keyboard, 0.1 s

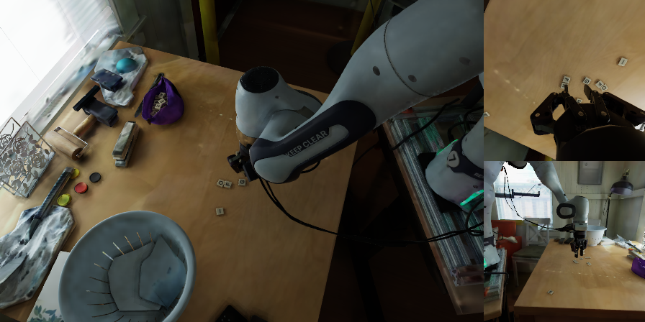R 28 779 432, 0 100 2, -91 1 -41, 45. Camera 821, 0 86 50, 100 0 0

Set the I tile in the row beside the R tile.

> a12 f2 s14 q9
